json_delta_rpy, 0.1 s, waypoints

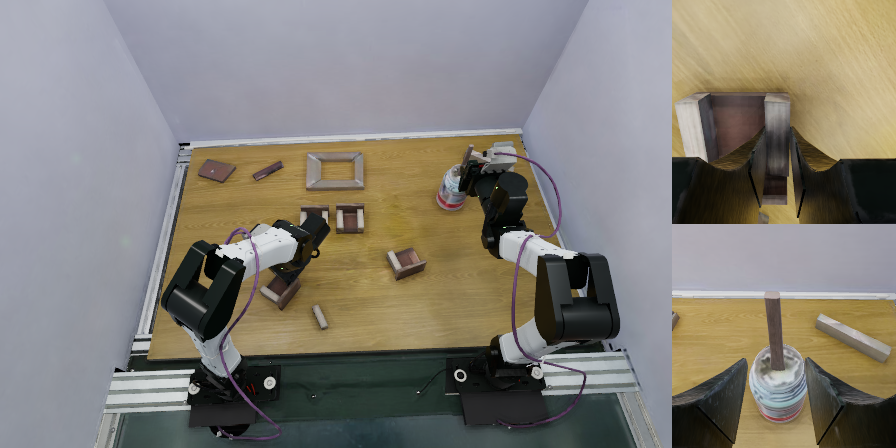R 460 -299 208, 100 4 -5, 4 -100 0, 46. L 268 192 34, 30 43 -85, 80 -60 -2, 17. Camera -171 49 970, 53 0 -85, -4 -100 -2

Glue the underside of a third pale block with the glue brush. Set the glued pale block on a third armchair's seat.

{"right": {"position": {"x": 0.2, "y": 0.8, "z": -0.3}, "rotation": {"roll": 0.1, "pitch": -0.5, "yaw": -0.2}}, "left": {"position": {"x": -6.1, "y": 0.5, "z": -10.4}, "rotation": {"roll": 0.2, "pitch": 2.3, "yaw": 0.4}, "grip": 0.00}}
